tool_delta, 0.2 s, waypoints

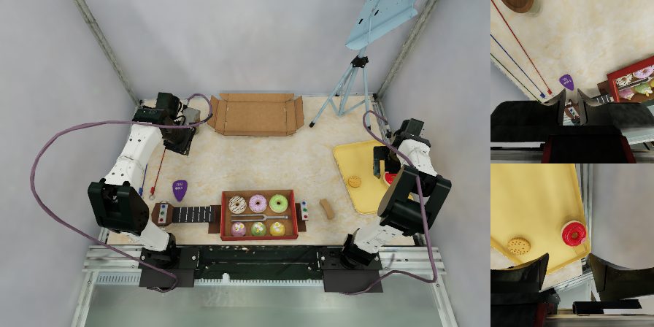R 499 869 437, 31 92 24, 94 -28 -18, 86. L -250 771 494, 16 93 33, 91 0 -43, 24. Camera 960, -4 87 50, 100 4 0

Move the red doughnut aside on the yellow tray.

R517508500501507499501 L500500500500500500499
